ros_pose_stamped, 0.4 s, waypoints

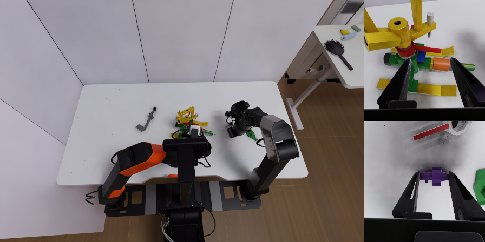R 265 -280 18, 13 4 -99, 32 -95 0, 42. L 267 -66 98, 91 -17 -37, -18 -98 0, 59. Camera -144 24 921, 49 -3 -87, -5 -100 1
right_pose: {position: {x: 0.2655, y: -0.2799, z: 0.0181}, orientation: {x: -0.985, y: -0.159, z: -0.067, w: 0.011}}
right_gripper: {position: 0.0423}
left_pose: {position: {x: 0.2671, y: -0.0663, z: 0.0979}, orientation: {x: 0.824, y: -0.074, z: 0.559, w: 0.052}}
left_gripper: {position: 0.0586}

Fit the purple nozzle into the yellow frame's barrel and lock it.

right_pose: {position: {x: 0.2647, y: -0.2802, z: 0.0250}, orientation: {x: -0.985, y: -0.159, z: -0.065, w: 0.014}}
right_gripper: {position: 0.0000}
left_pose: {position: {x: 0.2671, y: -0.0662, z: 0.0979}, orientation: {x: 0.824, y: -0.074, z: 0.559, w: 0.052}}
left_gripper: {position: 0.0601}
